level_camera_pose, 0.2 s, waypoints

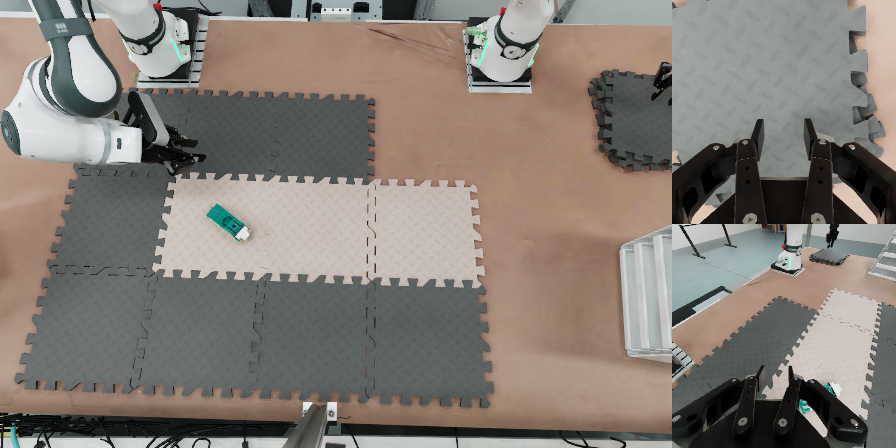R -333 825 463, 56 76 33, 50 1 -87, 42. L 888 941 684, -4 99 -12, -92 1 40, 42. Camera 1041, -1 95 32, 100 1 0
R417706366556576533550501413042 L722735421496599488408501540042

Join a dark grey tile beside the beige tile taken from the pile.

L731735428496599490407500537042
